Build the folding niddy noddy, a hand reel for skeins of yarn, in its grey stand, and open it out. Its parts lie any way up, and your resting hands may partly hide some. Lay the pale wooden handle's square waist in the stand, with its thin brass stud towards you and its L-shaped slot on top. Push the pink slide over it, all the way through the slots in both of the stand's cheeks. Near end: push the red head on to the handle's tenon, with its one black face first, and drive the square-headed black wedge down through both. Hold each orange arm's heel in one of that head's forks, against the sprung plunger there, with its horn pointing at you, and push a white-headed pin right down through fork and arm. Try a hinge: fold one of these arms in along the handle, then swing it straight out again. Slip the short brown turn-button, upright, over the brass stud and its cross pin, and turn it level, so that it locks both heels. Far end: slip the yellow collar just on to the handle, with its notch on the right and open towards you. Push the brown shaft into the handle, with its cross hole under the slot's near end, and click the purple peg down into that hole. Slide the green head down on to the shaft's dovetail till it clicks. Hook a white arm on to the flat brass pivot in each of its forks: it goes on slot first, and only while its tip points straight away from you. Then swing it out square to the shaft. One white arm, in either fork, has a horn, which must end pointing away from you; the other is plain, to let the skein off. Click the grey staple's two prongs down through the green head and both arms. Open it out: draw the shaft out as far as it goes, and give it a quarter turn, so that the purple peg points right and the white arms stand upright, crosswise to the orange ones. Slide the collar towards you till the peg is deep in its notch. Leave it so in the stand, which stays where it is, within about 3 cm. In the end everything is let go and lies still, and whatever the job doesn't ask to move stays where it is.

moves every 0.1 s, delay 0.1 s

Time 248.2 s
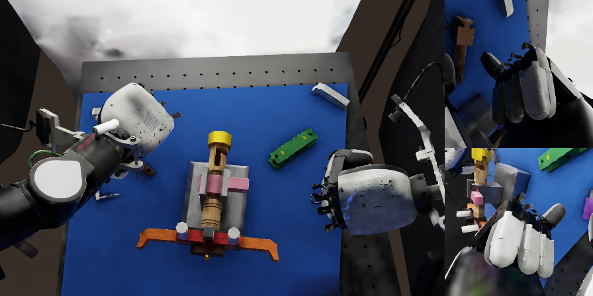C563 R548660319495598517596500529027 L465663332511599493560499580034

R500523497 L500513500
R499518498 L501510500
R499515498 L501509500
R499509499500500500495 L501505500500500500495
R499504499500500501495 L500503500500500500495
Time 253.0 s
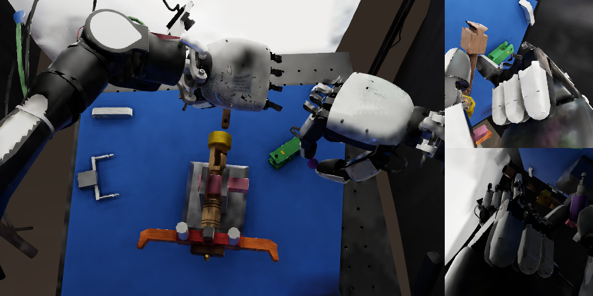C563 R535643320429555456565528430010 L504648346498599485600501493010

R490487503476518514500 L496501499
R491489502479515513500
R492491502481513510500
R494494501486509507500
R496496501490507505500
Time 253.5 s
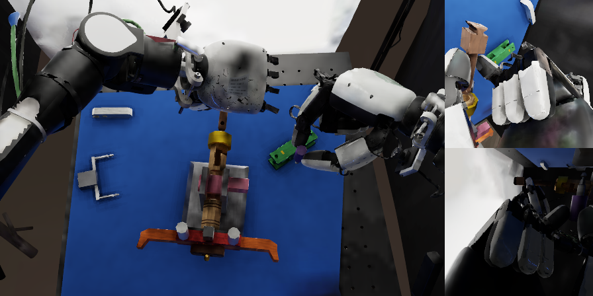C563 R530638321410522463540508409010 L503647346498599486600501494009

R498498500495504503500
hold
hold
hold
hold
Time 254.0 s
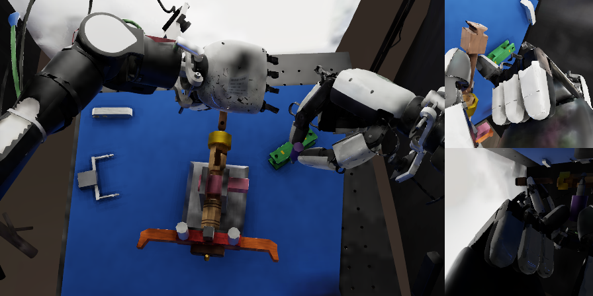C563 R529636321407516466535503406010 L503648346498599486600501494009

L500498497
L500497495498501500500
L500497496
hold
L498500499
L498501498
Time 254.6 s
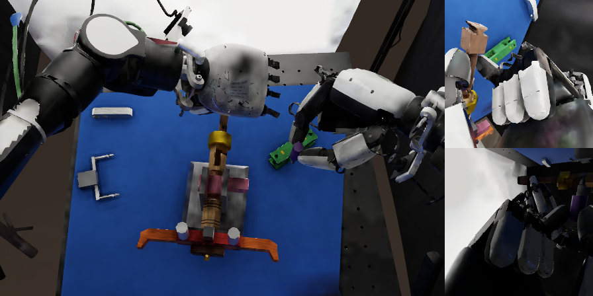C563 R529636321407516466535503406010 L503648344498599484600501493009

L497501497
L498500496
L499500496
L499500496
L499500494
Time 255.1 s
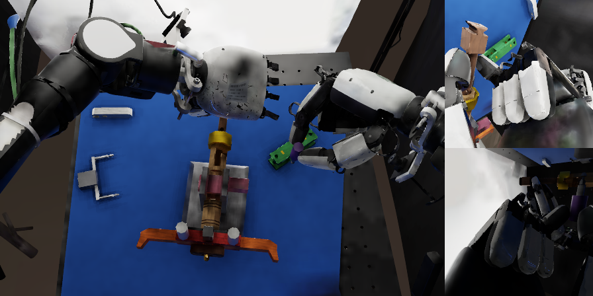C563 R529636321407516466535503406010 L503647343498599484600501493009

L499500492
L500501494
L500501497
hold
hold
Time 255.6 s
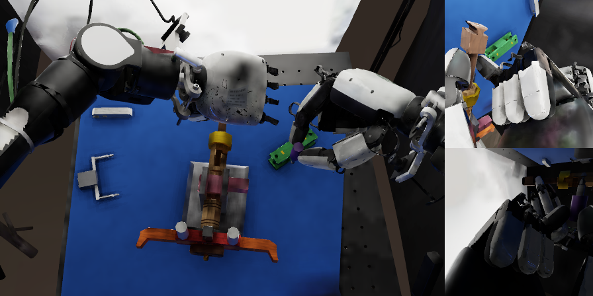C563 R529636321407516466535503406010 L503648341498599484600501493009

L500501496499500499500
L501501492498501497500
L500501491
L498501490499500500500
L498500491
L499500491
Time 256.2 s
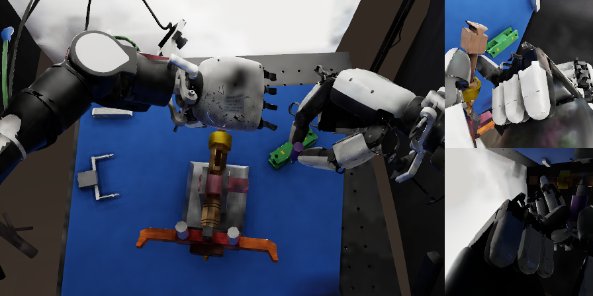C563 R529636321407516466535503406010 L503648338500599483600499494009

L499500494
L500500497
hold
hold
hold
L500500499500500500527
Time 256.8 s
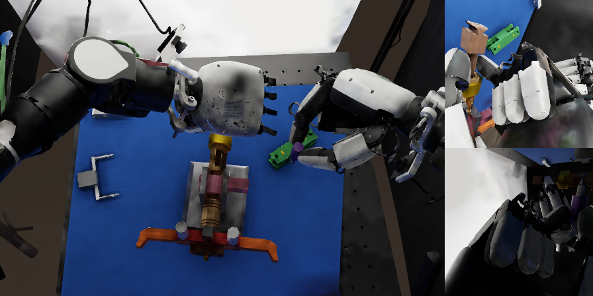C563 R529636321407516466535503406010 L502648336500599483600499494009

L500500499500500500527
L500500499500500500517
L500500500500500500511
L500500501500500500507
L499500501500500500506
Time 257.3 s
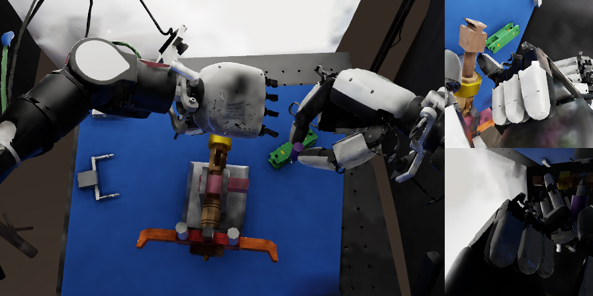C563 R529636321407516466535503406010 L503648336500599483600499493024

L499500500500500500505
hold
L502499506
L504498513501502500500
L504498516
L505499515500502501500
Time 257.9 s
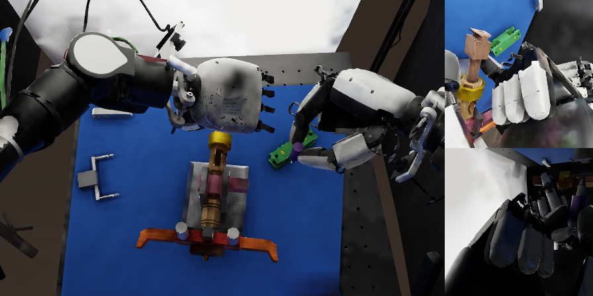C563 R529636321407516466535503406010 L502648339499598483600500493025

L506499513
L505498512
L504499507500501501495
L503499503500501500495
L503499500500501500492
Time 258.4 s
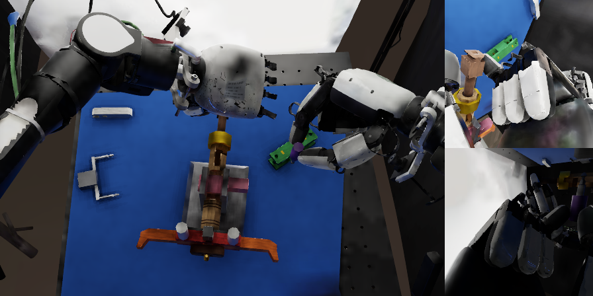C563 R529636321407516466535503406010 L503648344498598482600501492025

L502499500500500500492
L502499500500500500492
L501499500500501500492
L501499500500501500492
L500500500500500500494
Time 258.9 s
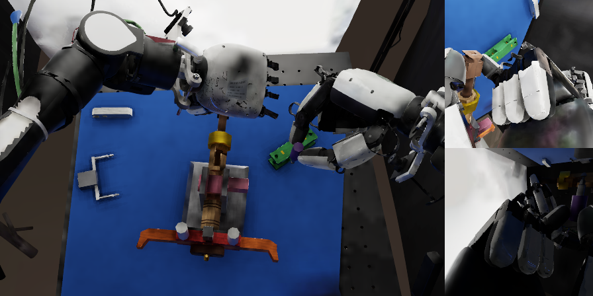C563 R529636321407516466535503406010 L503648344498598482600501491017

L500500500500500500495
L500500500500500500495
L500500500500500500495
L500500500500500500506
hold
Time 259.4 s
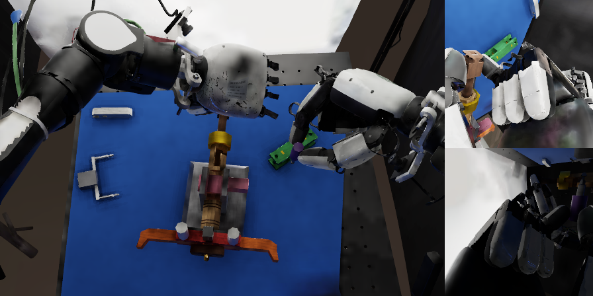C563 R529636321407516466535503406010 L503648344497598482600501491017

hold
hold
L500501498501499498500
L499502497501498497500
L501502495501498496500
L501502495501499495500
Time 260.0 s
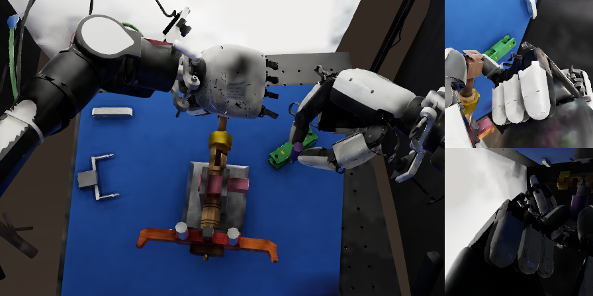C563 R529636321407516466535503406010 L503648344500599484600499492017

L502502494501499495500
L503503493500499496500
L502503490
L502503487
L502503483
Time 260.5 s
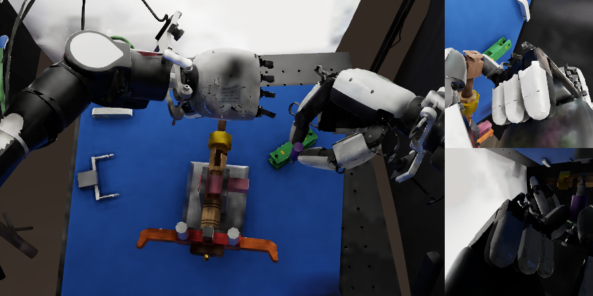C563 R529636321407516466535503406010 L503647344506599489600493496017

L502503480497503499500
L501503478496504499500
L502503475495505499500
L502504472494506499500
L503504471493506499500
